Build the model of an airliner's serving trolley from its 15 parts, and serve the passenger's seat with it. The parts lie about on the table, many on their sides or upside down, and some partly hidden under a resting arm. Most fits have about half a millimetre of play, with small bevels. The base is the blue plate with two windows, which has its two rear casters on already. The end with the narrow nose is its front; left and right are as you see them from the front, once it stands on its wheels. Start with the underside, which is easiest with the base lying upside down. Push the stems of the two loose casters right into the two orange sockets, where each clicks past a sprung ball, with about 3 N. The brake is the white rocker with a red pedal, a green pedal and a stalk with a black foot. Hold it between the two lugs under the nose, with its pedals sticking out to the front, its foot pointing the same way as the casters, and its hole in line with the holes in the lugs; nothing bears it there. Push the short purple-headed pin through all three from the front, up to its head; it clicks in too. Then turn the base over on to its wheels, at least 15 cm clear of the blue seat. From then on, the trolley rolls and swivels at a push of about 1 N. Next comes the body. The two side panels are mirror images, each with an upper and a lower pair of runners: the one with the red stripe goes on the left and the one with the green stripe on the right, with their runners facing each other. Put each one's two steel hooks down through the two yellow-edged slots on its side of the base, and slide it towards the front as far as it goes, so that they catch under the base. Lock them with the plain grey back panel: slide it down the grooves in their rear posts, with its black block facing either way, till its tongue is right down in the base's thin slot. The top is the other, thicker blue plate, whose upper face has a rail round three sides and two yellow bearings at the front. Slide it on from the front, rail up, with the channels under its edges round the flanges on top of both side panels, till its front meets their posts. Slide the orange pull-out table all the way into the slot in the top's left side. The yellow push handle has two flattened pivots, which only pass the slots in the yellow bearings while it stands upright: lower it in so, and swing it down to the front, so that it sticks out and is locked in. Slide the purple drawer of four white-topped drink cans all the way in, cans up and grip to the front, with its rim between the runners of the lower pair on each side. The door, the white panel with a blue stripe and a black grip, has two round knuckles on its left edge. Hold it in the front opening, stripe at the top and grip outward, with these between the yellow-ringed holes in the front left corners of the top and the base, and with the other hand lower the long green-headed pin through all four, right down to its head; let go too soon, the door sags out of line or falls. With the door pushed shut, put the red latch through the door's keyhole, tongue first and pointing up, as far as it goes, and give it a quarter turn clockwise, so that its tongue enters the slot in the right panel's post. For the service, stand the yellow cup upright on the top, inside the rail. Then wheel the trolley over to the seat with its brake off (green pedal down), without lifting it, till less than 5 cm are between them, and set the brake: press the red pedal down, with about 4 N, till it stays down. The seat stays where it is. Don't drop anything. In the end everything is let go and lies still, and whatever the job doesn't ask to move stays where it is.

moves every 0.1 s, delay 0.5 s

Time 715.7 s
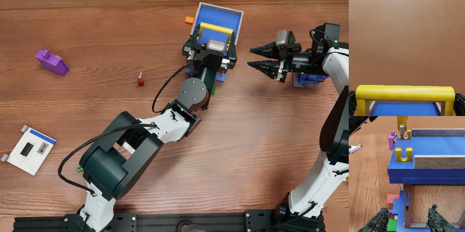C571 R553679354405520525525500597032 L526655360526474593596502474079

L500519503
L502526504498500503490
L503529505496500504490
L503525504497500504490
L503520504497500503490
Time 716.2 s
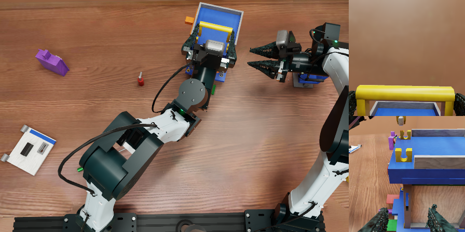C571 R553679354405520525525500597032 L525653360525470592597500474079

L503520504497500503490
L503520504497500503490
L503520504497500503490
L502516504498500502490
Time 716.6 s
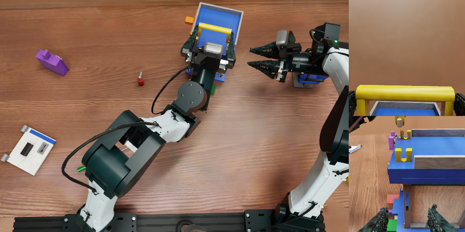C571 R553679354405520525525500597032 L525654359524469592597499474079

L501509502
L500502501
hold
hold
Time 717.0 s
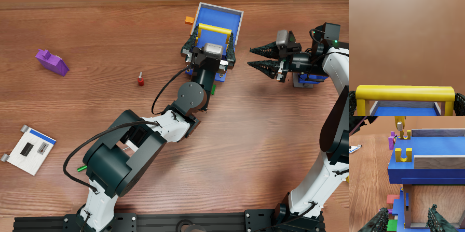C571 R553679354405520525525500597032 L525655360524469592597500474079

L500500501
L500501501
hold
L500501501
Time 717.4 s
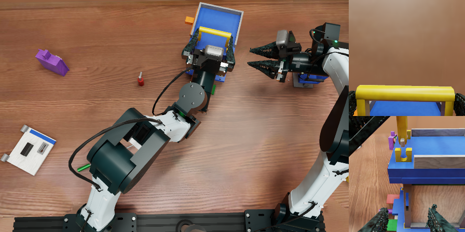C571 R553679354405520525525500597032 L526659360525471593597501474079

L500501500
hold
L500502500
L500502501
L500503501
L500503500
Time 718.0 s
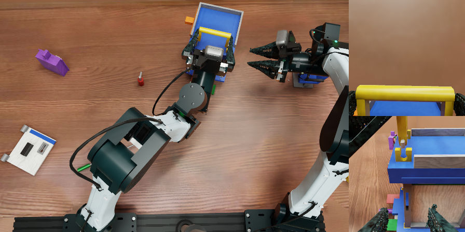C571 R553679354405521525525500597032 L526659360525471592597501474079

L500502500
L500502500
L500503500
L500503500
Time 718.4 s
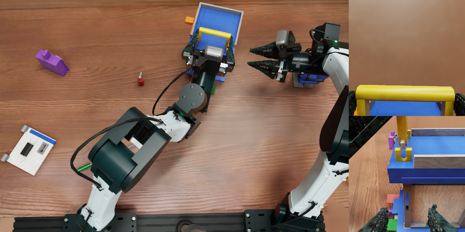C571 R553679354405521525525500597032 L526660360525471592597501474079

L500503500
L500503500
L500504500
L500504500
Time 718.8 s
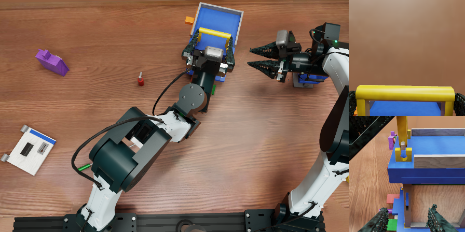C571 R553679354405521525525500597032 L526660360525471592597500474079

L500504500
L500503500
L500503500
L500503500
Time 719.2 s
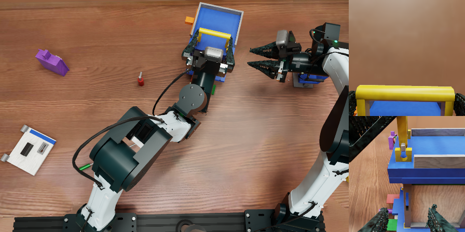C571 R553679354405521525525500597032 L526660360525471592597500474079

L500503500
L500502500
hold
hold
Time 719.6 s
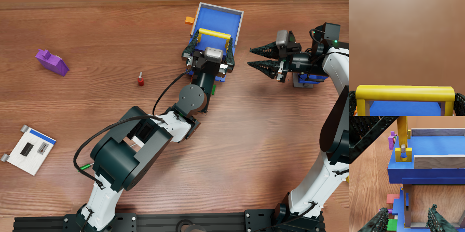C571 R553679354405521525525500597032 L526661360525470592597500474079

hold
L501502500499500500509
L502503500498500501500
L502505500
L502506500497500501500
L502508500497499501500
L502510500497499501500
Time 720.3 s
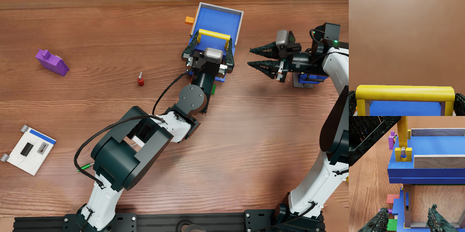C571 R553679354405521525525500597032 L526662360525471592597501474079

L502508500
L502507500
L502505500
L502505500
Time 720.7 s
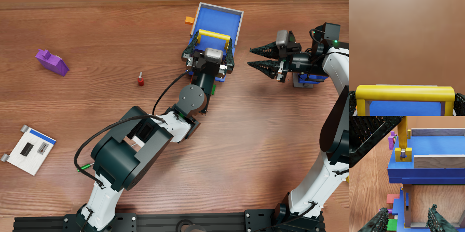C571 R553679354405521525525500597032 L526662360525472593597501474080

L501506498497500501500
L500506496497500501500
L498506495497499501500
L497506493497499502500
L497506492497499502500
L498507491496499502500
L499508490496500502500
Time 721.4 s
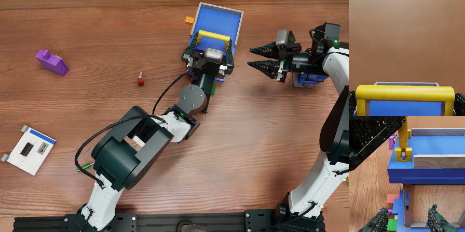C571 R553679354405521525525500597033 L526663361525473593597501475080

L499508490496500502500
L499509490496500502500
L499509491496500502500
L500509493497499502500
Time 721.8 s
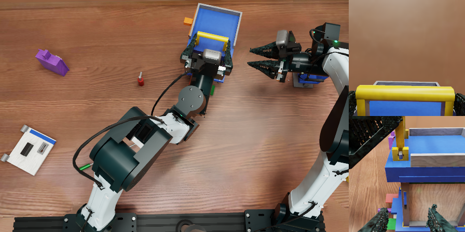C571 R553679354405521525525500597033 L525663360524473593597501475080

L500509495497499502500
L501509495497500502500
L501509496497500502500
L501509496497500502500
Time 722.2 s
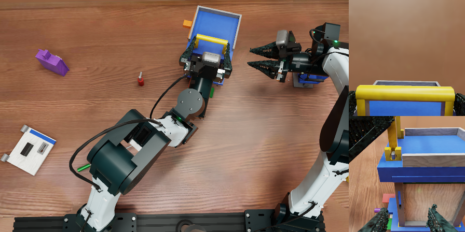C571 R553679354405521525525500597033 L524663357525474593597501475080

L501509497497500502500
L501508498
L501507498
L501506500
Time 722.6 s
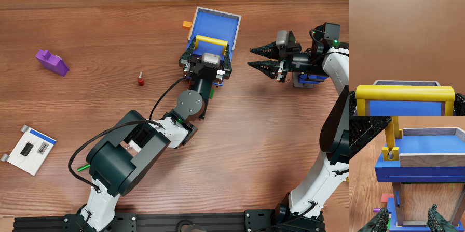C571 R553679354405521525525500597033 L524663357524475594597501475080

L501506500
L501506500
L501506501
L501506501
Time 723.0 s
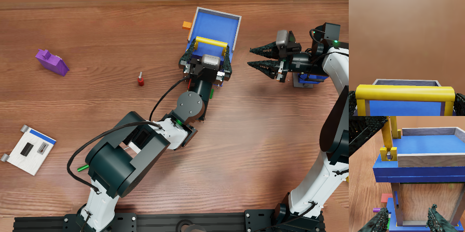C571 R553679354405521525525500597033 L524663356524475594597501475080

L501506501
L501506501
L501506501
L501506501
L501506501
R491509497 L501506501
R482518494501499502500 L501506501
R475524488496499504500 L501506501
R472517484492499505500 L501506500
R478505486490499505500 L501506501
R483498489490500504500 L501506501
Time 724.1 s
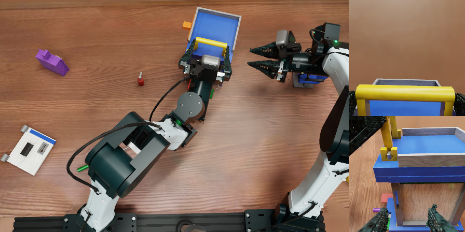C571 R553680355405520525525498597033 L524663356524475594597500475080

R484495493494500502500 L501506501
R487494492495500502500 L501506501
R487495493496500501500 L501506501
R489495495497501500500 L501506501
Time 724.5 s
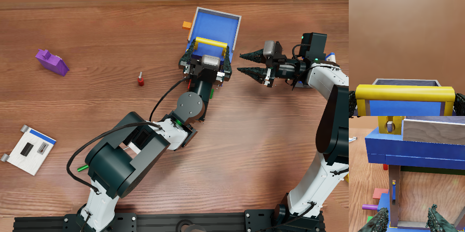C571 R547689354405518525525493597033 L524663356524475594597500475080

R488496496 L501506501
R491495495 L501506501
R491495495 L501506501
R491496496 L501506501
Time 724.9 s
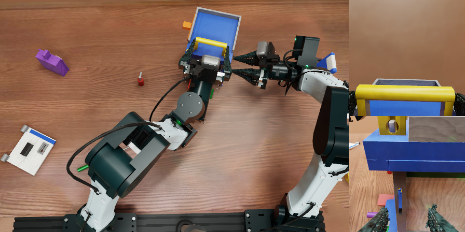C571 R543690354404517524524497597033 L524663356524475594597500475080

R489496496 L501506501
R490496495 L501506501
R493497495 L501506501
R495497495 L501506501
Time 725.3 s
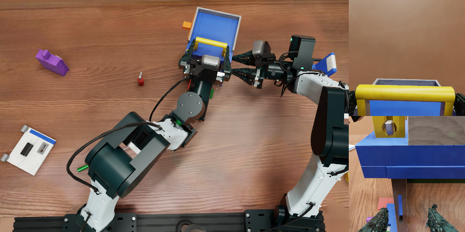C571 R540690354404517524524499597033 L524663356524475594597500475080

R497497495 L501506501
R497496494 L501506501
R497497494 L501506501
R497497494500500500494 L501506501
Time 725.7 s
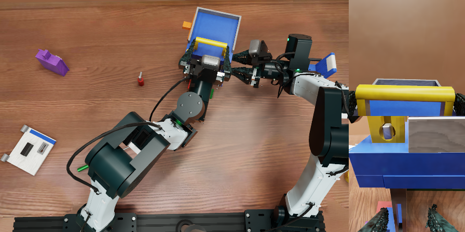C571 R538690355404517524524499597033 L524663356524475594597500475080

R497495496501500500494 L501506501
R498495498 L501506501
R499496499 L501506501
L501506501
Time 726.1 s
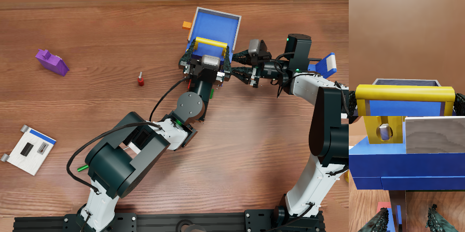C571 R538690355405517524525501597033 L524663356524475594597500475080

L501506501
R500501500500500500495 L501506501
R500501500500500500495 L501506501
L501506501
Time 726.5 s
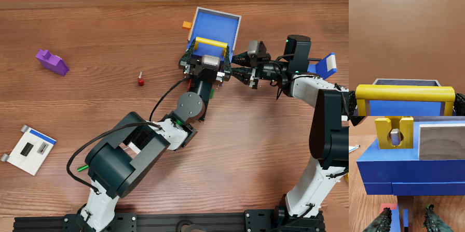C571 R537689354405517524525500597027 L524663356524475594597500475080

L501506501
L501506501
L501506501
R500500500500500500483 L501506501
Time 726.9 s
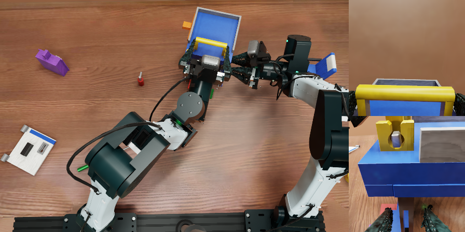C571 R537689354405517525525500597024 L524663356524475594597500475080

R500500500500500500483 L501506501
R500500500500500500494 L501506501
R500500500500500500495 L501506501
R500500500500500500495 L501506501
R501500500500500500495 L501506501
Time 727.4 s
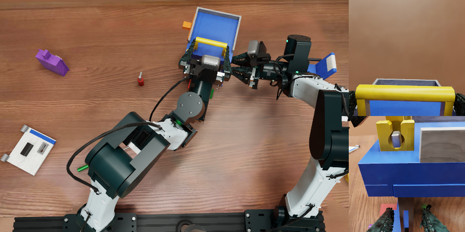C571 R537689354405517525525500597018 L524663356524475594597500475080

L501506501
L501506501
L501506501
L501506501
L501506501
L501506501
L501506501
L501506501
L501506501
L501506501
L501505501
L501505501
L501505501
L500506499
L499507497
L499508495
L499507494
L498507494
L498507494
L498506494
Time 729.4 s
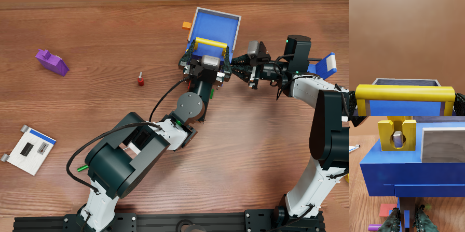C571 R537689353405517524525499597011 L524663355524475594597500475080

L499505495
L499504495
L499504495
L499502497
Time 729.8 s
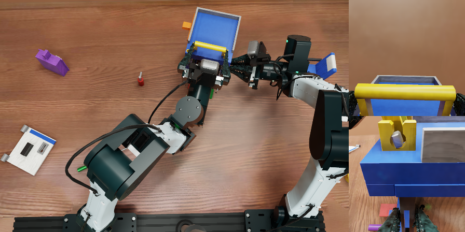C571 R537689353405517524525499597011 L523665353524476594597500475080

hold
L500497501
L500497502
L500496502
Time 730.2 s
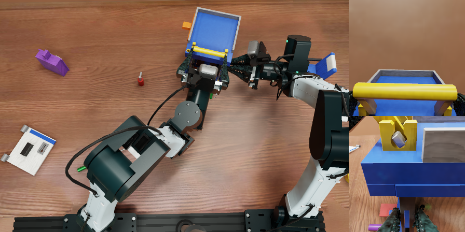C571 R537689353405517524525500597011 L522667351524477594597500475080

L501496502
L500496502
L500496502
L500497502
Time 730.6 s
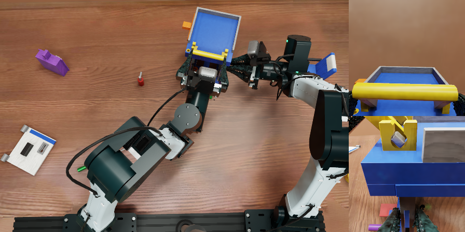C571 R537689353405517524525500597011 L522668350524478594597500475080

L501497501
L502497501
L502497501
L501497501
L501500499500500500500
L500504497
L498507496498500500500
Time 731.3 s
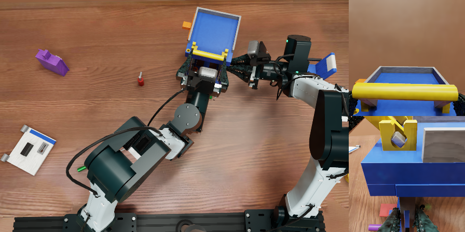C571 R537689353405517524525500597011 L522668350524478594597501475080

L497511495497500501500
L497515494496500501500
L496518493495500501500
L496518493495499501500
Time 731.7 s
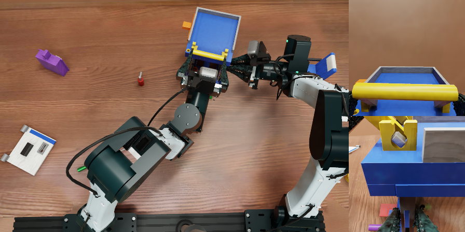C571 R537689353405517524525500597012 L522668350524478594597502475080

L496518494495499501500
L497517495496499500500
L497518495496500500500
L498522496494500501500
L498524496494500501500
L498523497494500501500
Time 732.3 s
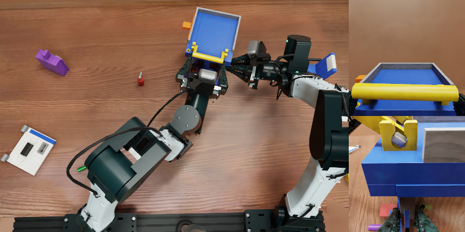C571 R537689353405517524525500597012 L522669349525479595597502475080

L498521497495500501500
L498520497495499501500
L498520497495499501500
L498519497496499501500
